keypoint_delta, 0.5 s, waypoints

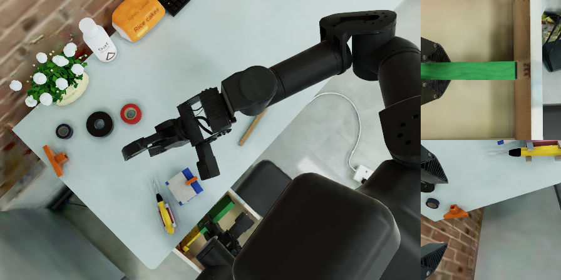R -185 800 97, -77 56 -29, -52 -83 -21, 85. L -1 1219 -87, -19 91 37, 67 39 -63, 20. Camera 998, 0 99 17, 100 0 0

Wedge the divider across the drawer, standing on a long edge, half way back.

R500500500502503501498496499 L510516520466493493492509467
